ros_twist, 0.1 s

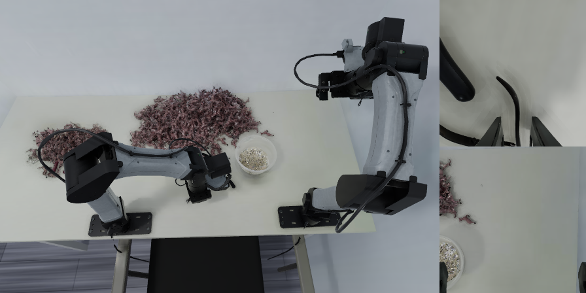R 270 -352 304, 47 1 -88, 0 -100 -1, 98. L 89 54 13, -1 3 -100, -96 -27 0, 22. Camera -179 -17 837, 48 -1 -88, -4 -100 -1

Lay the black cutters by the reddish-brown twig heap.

right_twist: {linear: {x: 0.000, y: 0.000, z: 0.000}, angular: {x: 0.00, y: 0.00, z: 0.00}}
right_gripper: {position: 0.098}
left_twist: {linear: {x: 0.000, y: 0.001, z: 0.005}, angular: {x: 0.00, y: 0.00, z: 0.00}}
left_gripper: {position: 0.021}
